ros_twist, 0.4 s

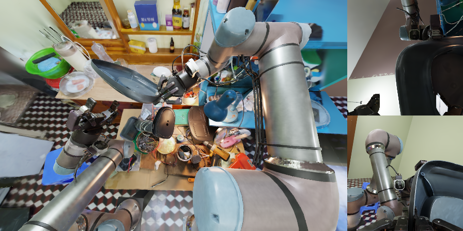R 505 68 470, -54 82 -21, 78 57 27, 8. L 476 216 512, 66 -58 47, 48 -15 -86, 88. Camera 305 -13 790, 41 3 -91, 3 -100 -2

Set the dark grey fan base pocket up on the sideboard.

right_twist: {linear: {x: -0.004, y: 0.000, z: 0.002}, angular: {x: 0.01, y: 0.00, z: 0.02}}
right_gripper: {position: 0.000}
left_twist: {linear: {x: 0.009, y: -0.008, z: 0.007}, angular: {x: -0.01, y: -0.01, z: -0.03}}
left_gripper: {position: 0.088}
